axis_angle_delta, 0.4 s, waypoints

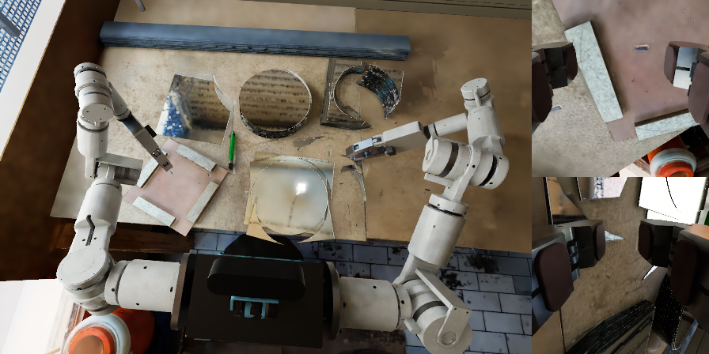R 541 -342 30, -8 73 -67, -4 67 74, 50. L 438 435 91, -7 -2 -100, -68 -73 6, 102. Camera 68 -9 1088, 31 2 -95, 8 -100 1

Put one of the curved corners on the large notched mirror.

right position: 0.5 -0.3 0.0; rotation: -0.91 0.01 -0.41 0.6; gripper: 5.1
left position: 0.0 0.0 0.0
